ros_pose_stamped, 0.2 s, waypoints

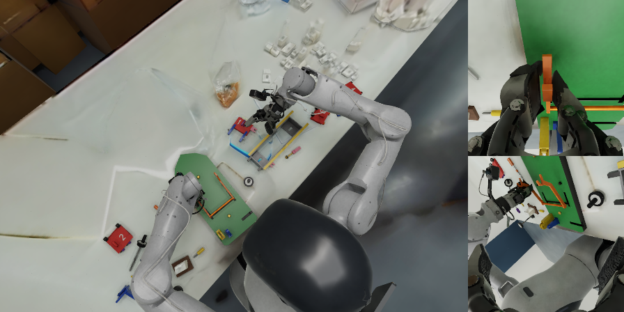R 414 -309 259, 14 71 -69, -49 -56 -67, 119. L 426 49 68, -5 1 -100, -15 -99 0, 6. Camera 209 44 1186, 20 -22 -95, -74 -68 0
right_pose: {position: {x: 0.4142, y: -0.3093, z: 0.2593}, orientation: {x: -0.882, y: 0.260, z: 0.035, w: 0.391}}
right_gripper: {position: 0.1189}
left_pose: {position: {x: 0.4257, y: 0.0485, z: 0.0684}, orientation: {x: -0.997, y: 0.074, z: 0.024, w: 0.004}}
left_gripper: {position: 0.0060}

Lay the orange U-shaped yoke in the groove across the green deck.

right_pose: {position: {x: 0.4139, y: -0.3095, z: 0.2594}, orientation: {x: -0.882, y: 0.261, z: 0.034, w: 0.391}}
right_gripper: {position: 0.1204}
left_pose: {position: {x: 0.4241, y: 0.0489, z: 0.0585}, orientation: {x: -0.997, y: 0.074, z: 0.025, w: 0.006}}
left_gripper: {position: 0.0000}
